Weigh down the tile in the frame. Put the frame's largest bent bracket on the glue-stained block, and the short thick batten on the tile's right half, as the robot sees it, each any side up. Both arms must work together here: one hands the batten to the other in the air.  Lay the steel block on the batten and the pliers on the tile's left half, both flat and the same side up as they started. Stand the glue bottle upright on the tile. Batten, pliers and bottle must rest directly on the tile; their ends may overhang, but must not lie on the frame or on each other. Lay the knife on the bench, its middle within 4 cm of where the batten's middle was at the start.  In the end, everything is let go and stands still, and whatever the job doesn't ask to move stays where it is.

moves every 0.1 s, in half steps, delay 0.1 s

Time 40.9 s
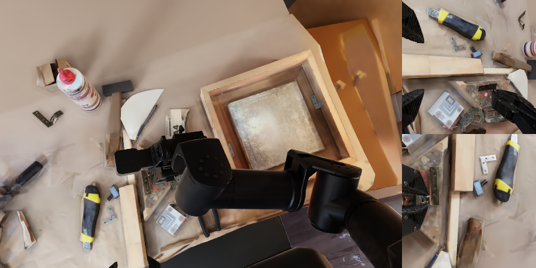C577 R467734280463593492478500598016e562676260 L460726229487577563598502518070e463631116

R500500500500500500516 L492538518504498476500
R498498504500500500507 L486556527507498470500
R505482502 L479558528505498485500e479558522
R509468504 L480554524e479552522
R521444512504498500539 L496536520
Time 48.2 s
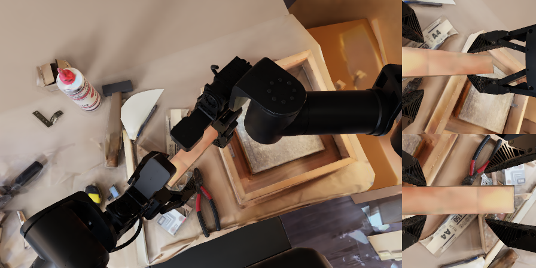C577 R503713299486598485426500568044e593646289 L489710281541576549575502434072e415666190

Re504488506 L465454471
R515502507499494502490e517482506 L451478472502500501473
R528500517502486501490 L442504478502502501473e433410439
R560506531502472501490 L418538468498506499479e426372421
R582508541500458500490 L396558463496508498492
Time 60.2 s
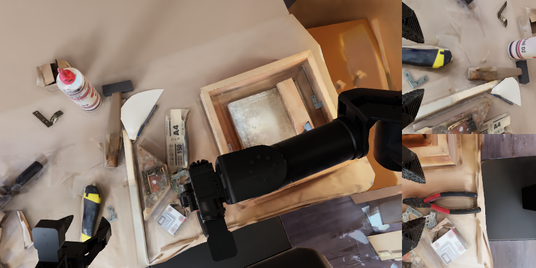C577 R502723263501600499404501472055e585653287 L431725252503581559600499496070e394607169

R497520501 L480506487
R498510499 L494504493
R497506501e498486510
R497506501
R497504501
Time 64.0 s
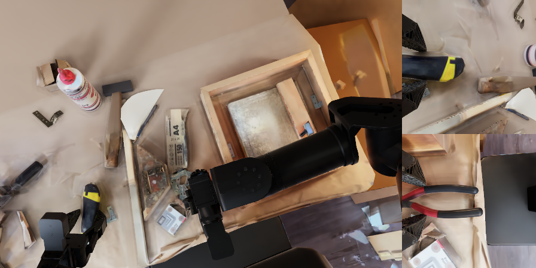C577 R503739262501600500404501471044e583655285 L428739256502581558600499498045e395623170

R497396516 L536472492500486500490
R503414523 L561488486499474502490
R526446551 L595502474497470497490
R541468575501498503490e555442520 L600504472498470495490
R566488606502498501490e574432516 L580508477500476496490
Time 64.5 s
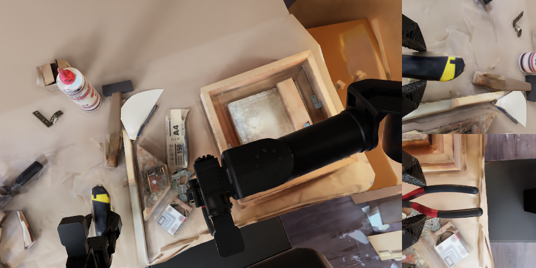C577 R506720267500600499405499469044e589647289 L439734253488581558598501518045e396628170

R579494627 L562514479500484496490
R585498634503500497490 L533530486499492497490
R582496631 L515546491
R569494612504500500490 L501542494
R558494596 L501530494
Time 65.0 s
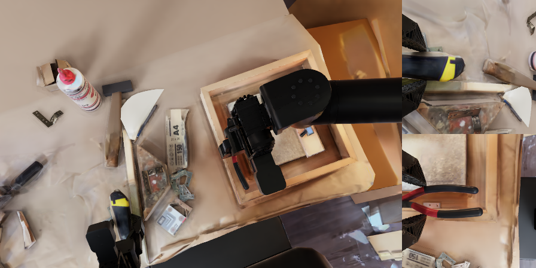C577 R525720295500600499406500465044e605634290 L449740251484581557596499528045e401642169

R537512565e514500493 L501516494
R524528546502502501490e503514493 L501508494e506506492
R508546512 L502504495
R500552504 L500504496
R496540498 L502504496
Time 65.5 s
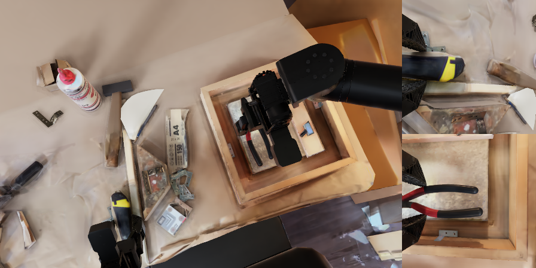C577 R533725307500600501406500466044e608633289 L449742251484581557596499528045e402644168

R499526497
R497510501
hold
hold
hold
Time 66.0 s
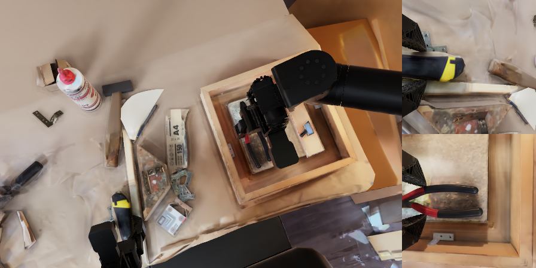C577 R533732306500600500406500466044e606636288 L450743250484581556596499528045e402644168

hold
R497500501500500500514 L500500500500500500514
R498500499500500500514 L500498500500500500512
R498498499500500500513 L500498500500500500511
R500498500500498500506 L501498498500500500505
R500480500 L500484496
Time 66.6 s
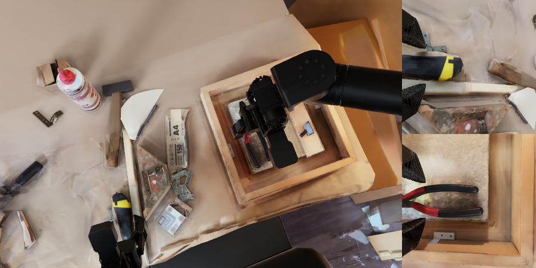C577 R532732307500600500406500465056e606636289 L450742251484581556596499528056e402644168

R500462500 L501468494
R505442504 L501444494
R512432508500502500500 L500428496
R542444519500508500500 L492434523504500502538
R569462526497514501500 L483446552508498501538
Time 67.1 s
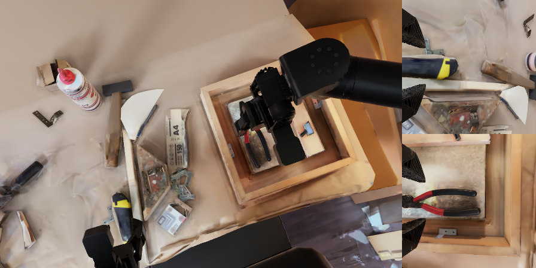C577 R534720307500600499406500466057e610631288 L450731249484581556596499528060e399638168

R609472535494520499500 L471450590515498505530
R632470543493524497500 L462448614518498508513
R645468549493528497500e568474451 L457444630519498506500
R641468547495526498500e556480453 L456440634521496507500
R640474540493526497500 L453438635523496508500e515546531
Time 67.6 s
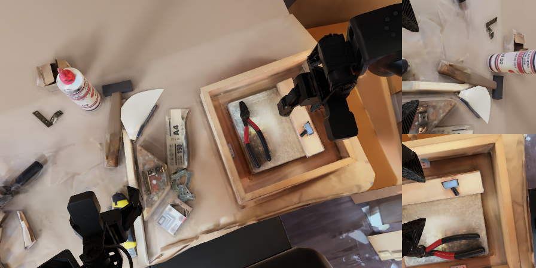C577 R562712315500600493402499483057e624624280 L442720273480574565596500529095e399640174

R632476537492526499500 L458442633521498507500e519552535
R607478535495520498500 L457446621517496506500
R587480530496516498500 L461448616518496504500
R555486518498510499500 L468454597516498503500
R538490513498508499500 L473464576512498503500
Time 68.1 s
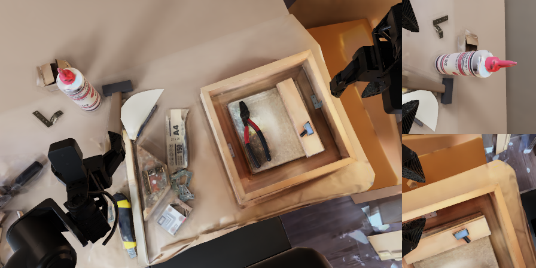C577 R587707322500599487400500498057e631620274 L434708300476563574595500531095e402649183

R515494505 L482474551507498503500e514522524
R505498502 L488480536505498502500e512520516
L494492517
L498498505
hold
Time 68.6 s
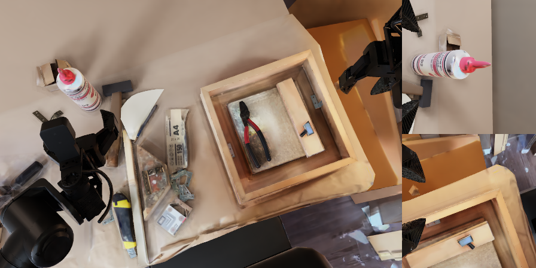C577 R592706324500599486400500502057e631619274 L430703312474558577595500532095e404654188

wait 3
L493506516
L488514532
L476530559
L470542581
L469542578
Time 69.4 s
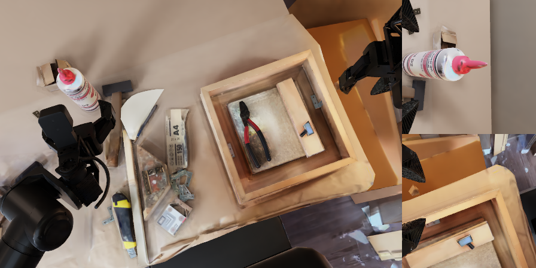C577 R592706324500599486400500502057e631619274 L426707321474557578595500532095e407657194

L475536566
L484524545
L490516528e519516522
L496508514500500500460e512512508
L499506502500500500460
